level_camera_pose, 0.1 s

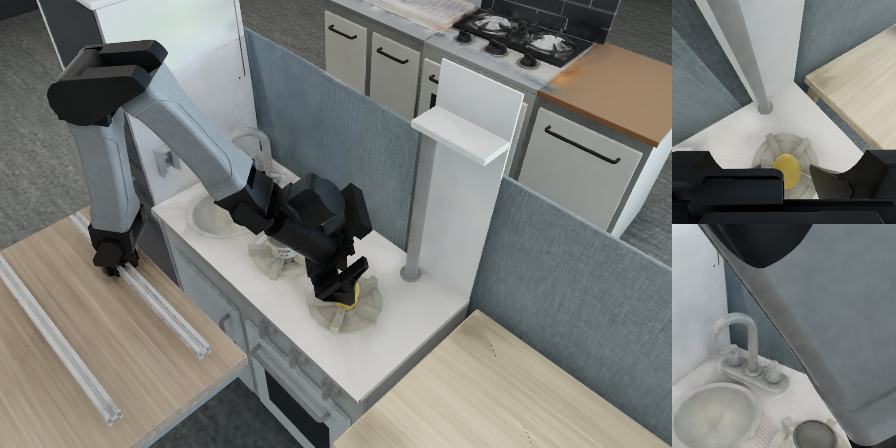R 12 740 608, 69 72 10, 15 0 -99, 74. Camera 796, 0 70 71, 100 0 0
R503685402569572510515500401074

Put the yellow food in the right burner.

R488672403566574513520499402074
